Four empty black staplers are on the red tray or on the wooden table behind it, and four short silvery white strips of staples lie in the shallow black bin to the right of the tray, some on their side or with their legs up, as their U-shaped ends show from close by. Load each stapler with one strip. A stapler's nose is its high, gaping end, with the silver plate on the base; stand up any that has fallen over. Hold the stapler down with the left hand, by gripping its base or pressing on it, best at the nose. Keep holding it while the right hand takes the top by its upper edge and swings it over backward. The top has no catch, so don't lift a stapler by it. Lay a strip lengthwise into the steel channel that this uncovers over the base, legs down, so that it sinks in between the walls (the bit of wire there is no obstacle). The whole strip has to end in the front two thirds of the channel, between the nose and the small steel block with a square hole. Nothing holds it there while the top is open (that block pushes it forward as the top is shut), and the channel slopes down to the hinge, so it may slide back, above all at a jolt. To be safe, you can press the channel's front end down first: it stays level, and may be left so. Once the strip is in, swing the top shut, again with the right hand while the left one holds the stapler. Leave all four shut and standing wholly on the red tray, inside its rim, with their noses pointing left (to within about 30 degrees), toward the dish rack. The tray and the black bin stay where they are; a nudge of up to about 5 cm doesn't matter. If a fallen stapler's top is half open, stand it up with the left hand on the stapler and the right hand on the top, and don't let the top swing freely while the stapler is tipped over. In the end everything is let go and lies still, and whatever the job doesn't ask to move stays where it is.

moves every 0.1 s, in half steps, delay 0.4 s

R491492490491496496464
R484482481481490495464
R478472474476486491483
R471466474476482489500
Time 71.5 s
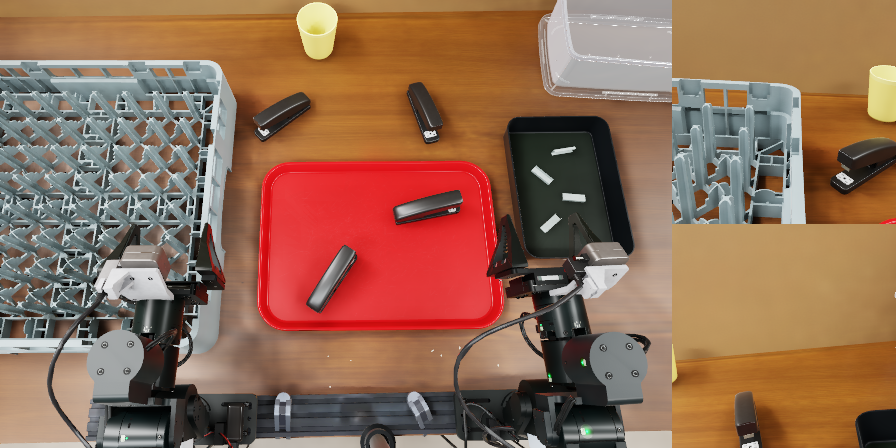C572 R564642298491500600599514508085 L442646296500506600600496500094

R466490476471480487500
R466498476467478485500
R468494477469478486500
R470492478471478485500
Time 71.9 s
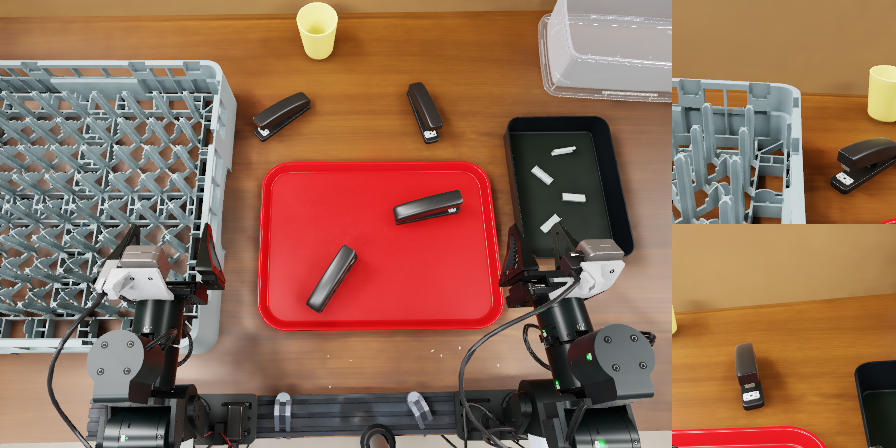C572 R562644295488518598599513510059 L442646296500506600600496500094

R468494477471478485500
R468496477472478483500
R475492482474480484500
R483490487479486483500
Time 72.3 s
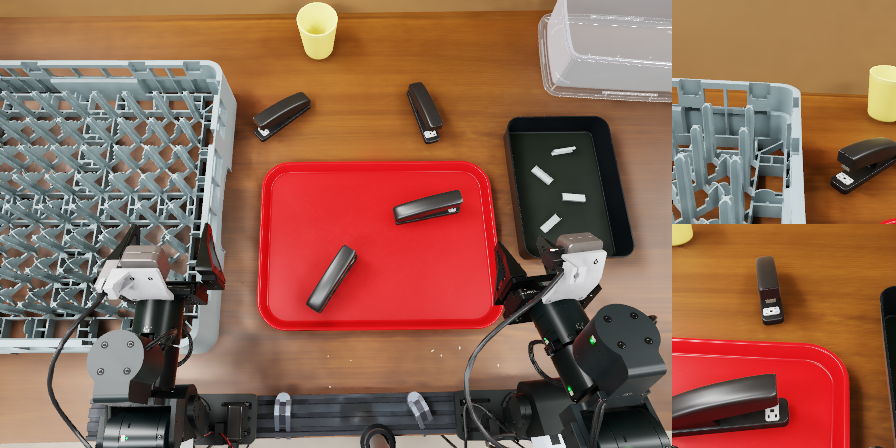C572 R558649290481543588598509517059 L442646296500506600600496500094

R488488491484490485500
R494488493490492488500
R500486496493496489500
R501488496495498492500
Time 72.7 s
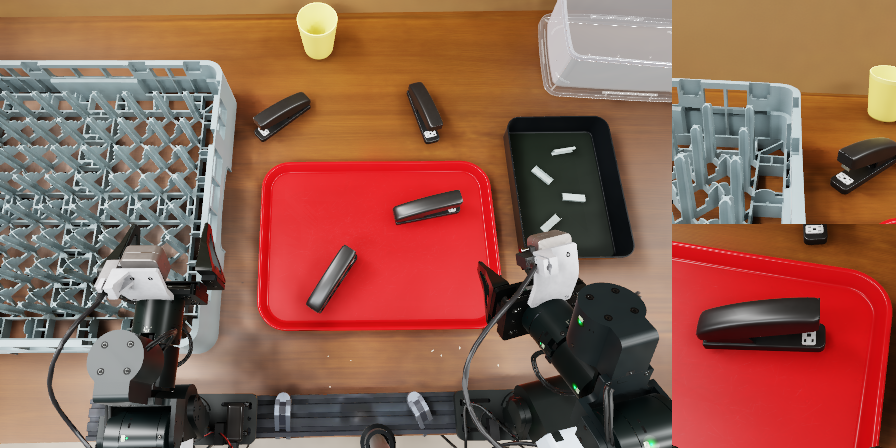C572 R553653285475562574596506528059 L442646296500506600600496500094

R501488496495498492500
R501488496495498492500
R501484503
R500478506
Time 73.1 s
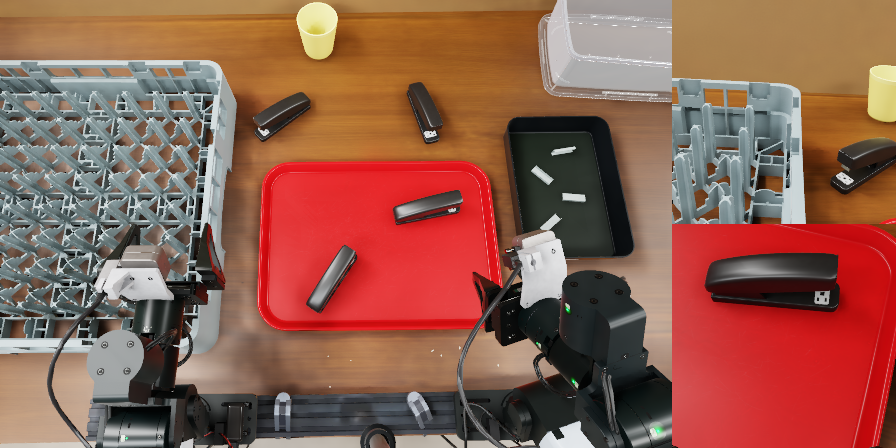C572 R552655283475570567595503532059 L442646296500506600600496500094

R502478507
R500478506507500498500
R500478506
R500478506
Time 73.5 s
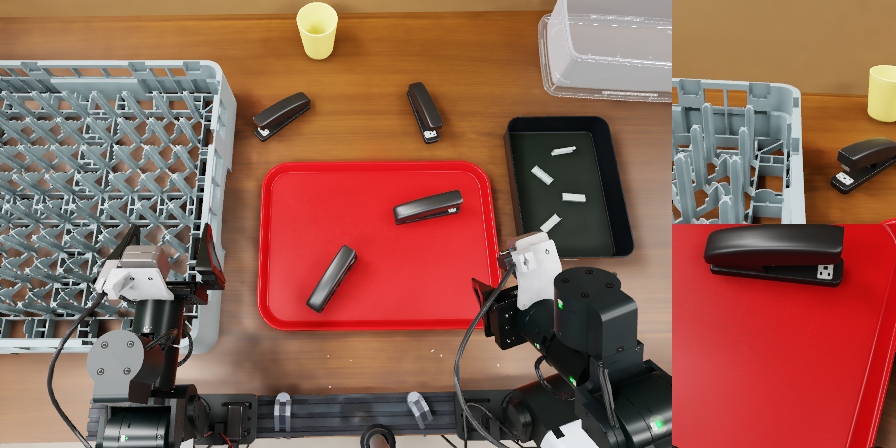C572 R552656281477574563595502532059 L442646296500506600600496500094

R502482507
R500490504
hold
hold
hold
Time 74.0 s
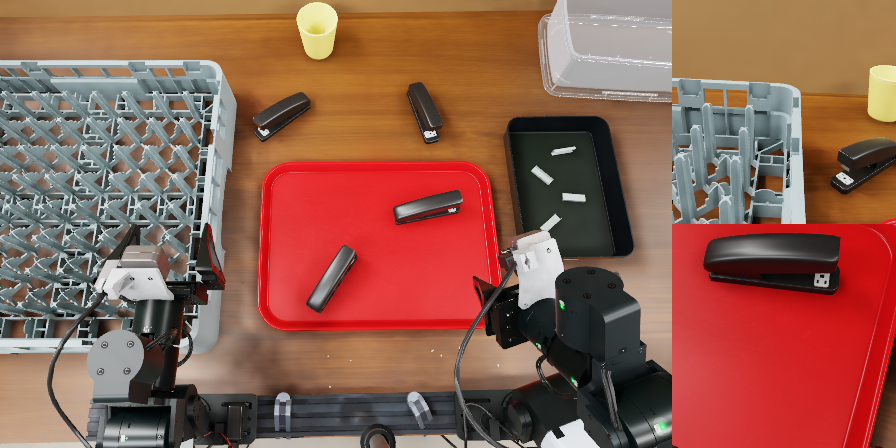C572 R552654282477572565595500532059 L442646296500506600600496500094

hold
R472508496492496499500 L484490509487496499460
R443518491484492496500 L466480517474492501460
R447520493484498496500 L468468518475494499472
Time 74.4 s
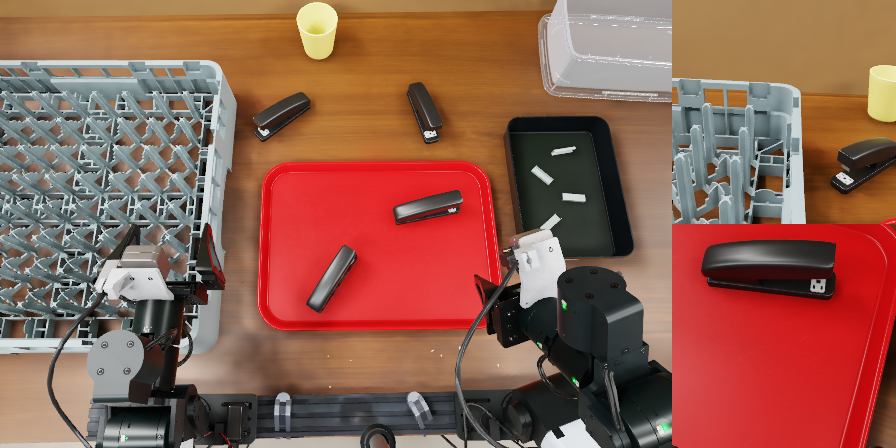C572 R552654282478572566595500532059 L442646296500506600600496500094

R460520504486522497500 L480452520478502500490
R464514516490538498500 L485456522476508502495
R453514523489552500500 L489462524478508502500
R451516527488564504500 L494464521483508504500
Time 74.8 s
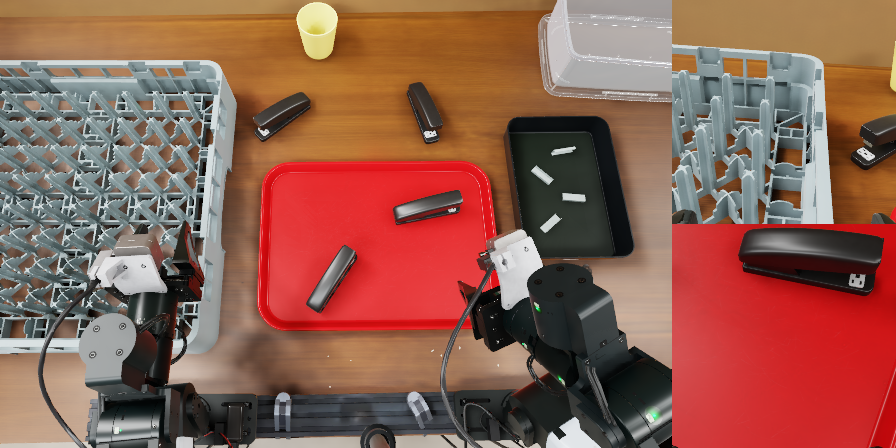C572 R544657280474578557591499542059 L437647298494520598600496507050

R443514527491568507500 L496466516488508504500
R436512527491568512500 L492466516490506505500
R459506519498552512500 L493468512497506503500
R457506518497548514500 L495470513497504503500
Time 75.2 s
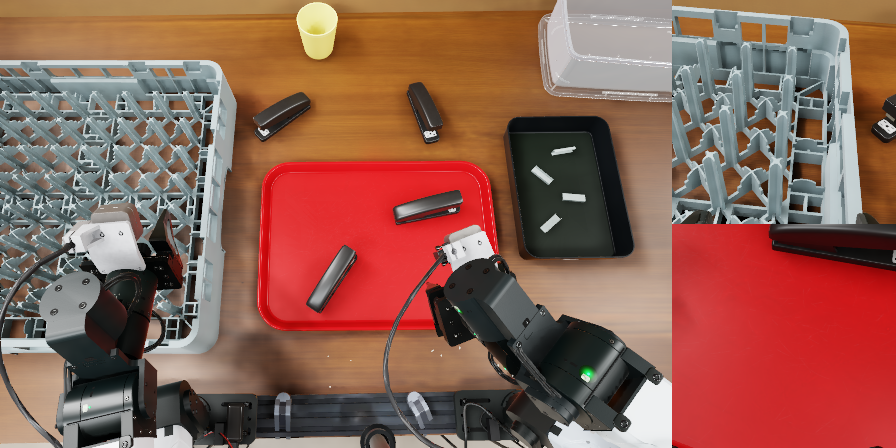C572 R535660281486585551595497530059 L434645300495537593600496507046

R448512514494548511500 L493472512495504502500
R453514512493540508500 L492470514497504503500
R452520509489542507500 L492470514495504502500
R445518509488544508500 L492472514492504503500
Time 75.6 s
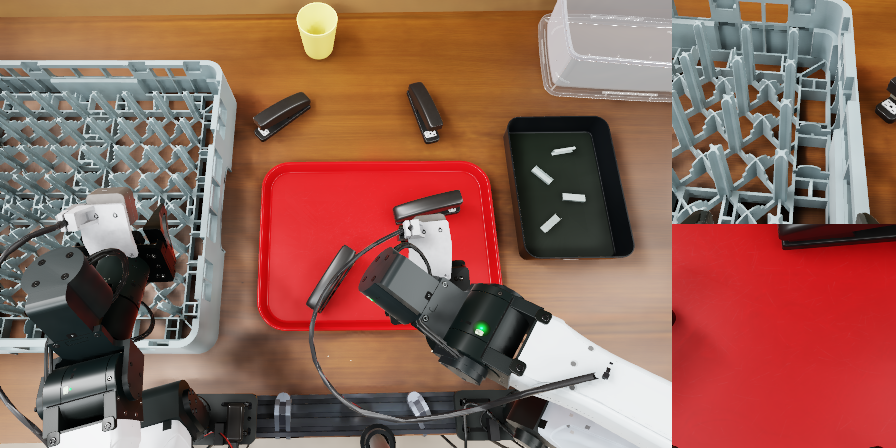C572 R525663284498587548600499506059 L433644301496544590600497506046

R446518507488538508500 L492470514
R448524502486538510500 L491470514497502503500
R449522498484536509500 L492474510495502502500
R449524498484534509500 L491474512495502502500
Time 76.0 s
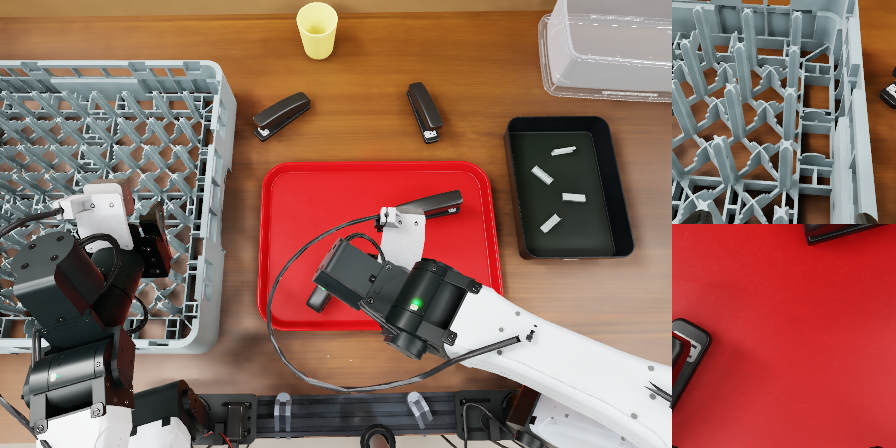C572 R514666287505590543599500487059 L432644303496551586600498506046

R468520494488526508500 L492474510
R476518491487524506500 L493476508501502503500
R476516489488524504500 L493478506499502502500
R474518490488522504500 L495480507499502502500
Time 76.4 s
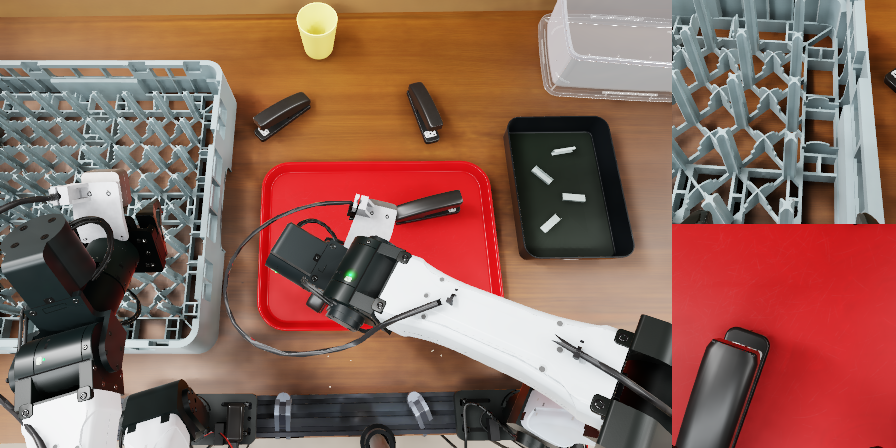C572 R504669289509593536596502472059 L431644303497557582600499505046

R481518488488520504500 L495478507499502502500
R485514488489518502500 L495478507
R489512489490516503500 L495476507501500503500
R490514488489516500500 L493480506499500502500
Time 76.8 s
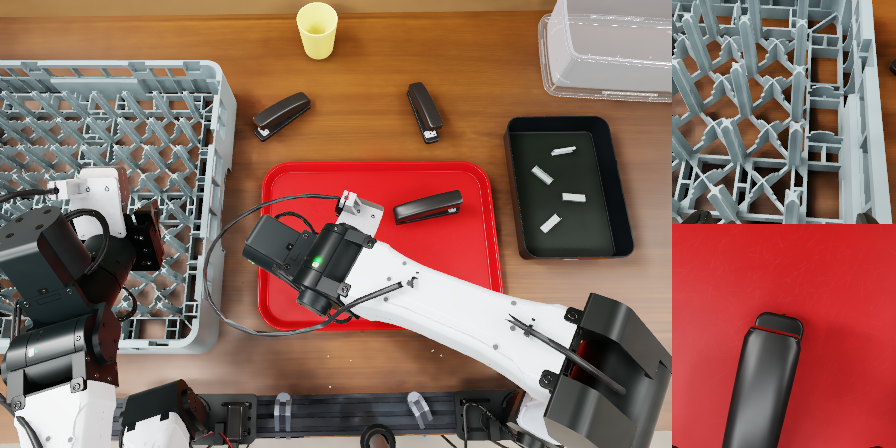C572 R499671289510595530592502461059 L430645303497560580600499505046

R493516485487518499500 L492480505497500503500
R491516484487520499500 L492482505494500504500
R495514485489516500500 L491480507
R498510489493510502500 L490476509
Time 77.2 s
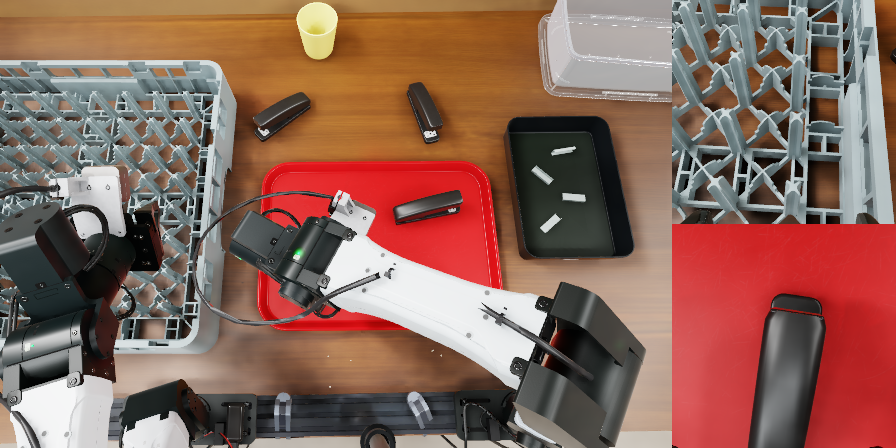C572 R497672289511596527590502456059 L430646303497562578600499505046

R502508490494508500500 L493478508
R504508491494506500500 L493476508505500504500
R505508491496504499500 L493476508505500504500
R505508491 L493480506
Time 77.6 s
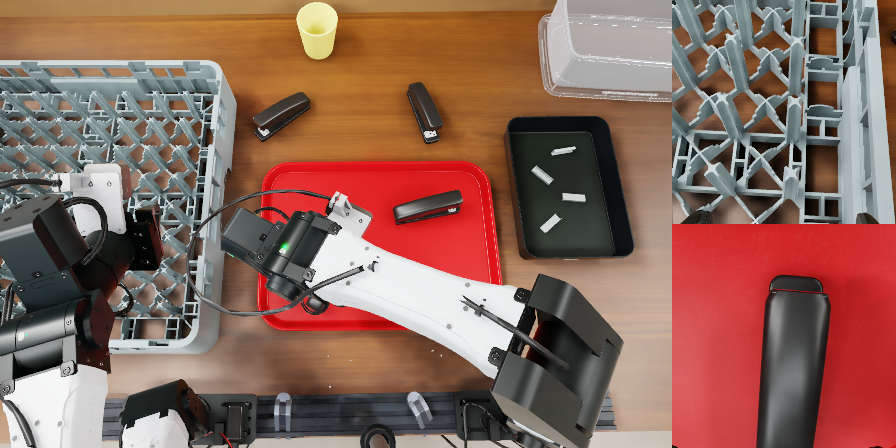C572 R495673288512597522587500450059 L430647303498567574600499504046

R507508492 L495490502
R507508494 L496496500
R507506494
R506506496
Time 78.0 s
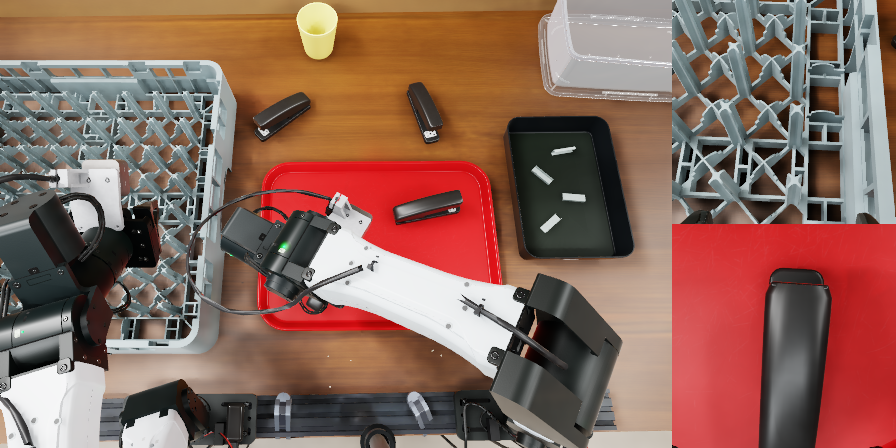C572 R495673287512597522586501449059 L430645303498565576600500503046

R506506496
R505506498
R505504498
R504504500
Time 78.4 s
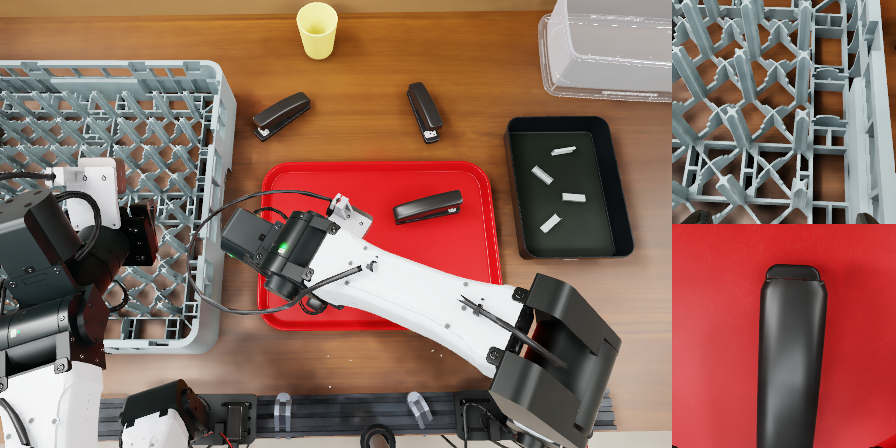C572 R495673287512597521586500449059 L429644303497565576600500504046

hold
hold
hold
hold
R505528493503500493500
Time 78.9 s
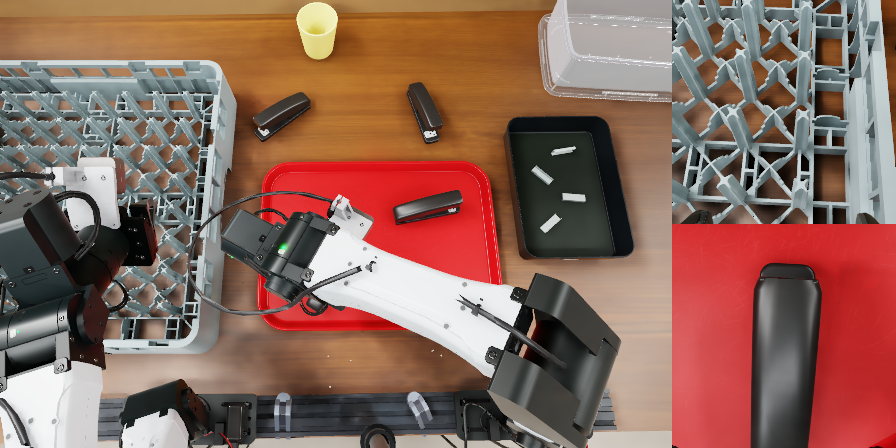C572 R496674287513597520586499449059 L429644303497565576600500504046

R507556488505500487500
R509554488508500486500
R506550500516504487500
R503538514521506491500
R502532518522506493500
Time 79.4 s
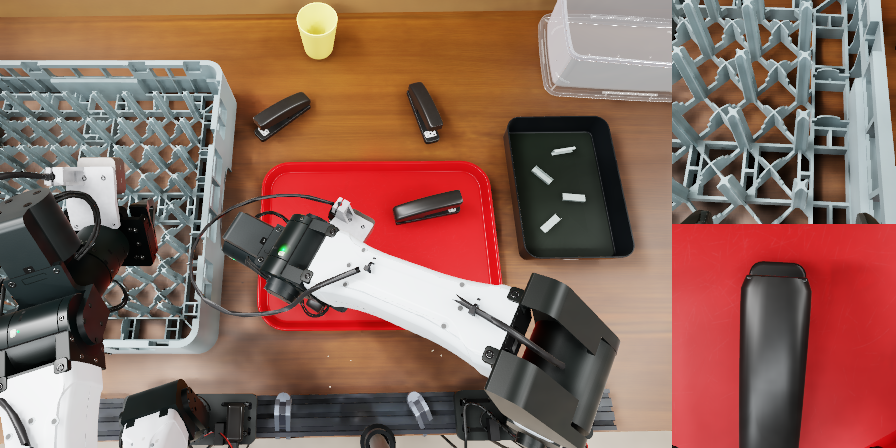C572 R497678285516597520586496449059 L429644303497565576600500504046

R506530517520506493500
R504522519519506496500
R502520518517506496500
R503516516514506497500
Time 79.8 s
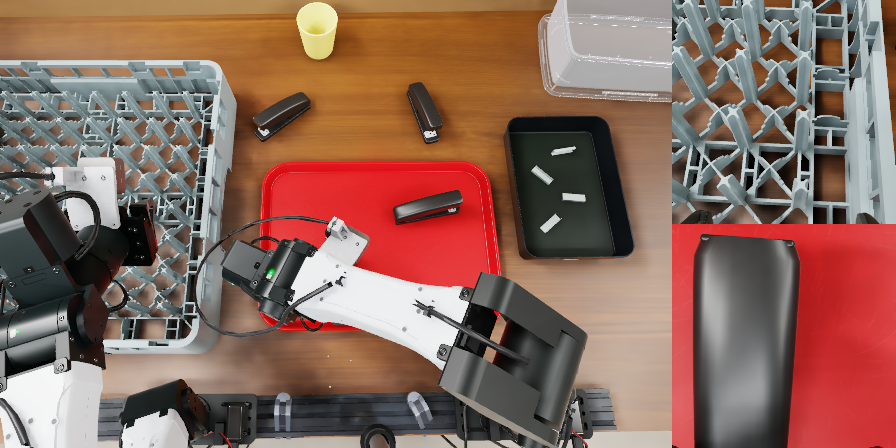C572 R497687283523594524585493448059 L429644303497565576600500504046

R501510513511504498500
R497508514511502500500
R492508514510502502500
R491512514509502504500
